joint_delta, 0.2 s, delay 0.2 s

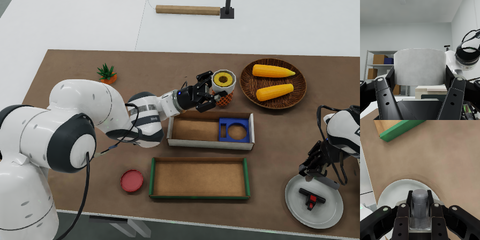R joints -8 -21 6 -154 28 122 -87, 346 -303 100, -16 39 -91, 92 -28 -28, 25. L joints -7 31 -14 -118 -120 77 150, 540 -32 285, 5 -84 53, -100 -5 1, 70. Camera -4 16 949, 52 10 -85, 10 -99 -6

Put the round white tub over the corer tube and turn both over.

R487488516485463517537475 L500500501500500500500460
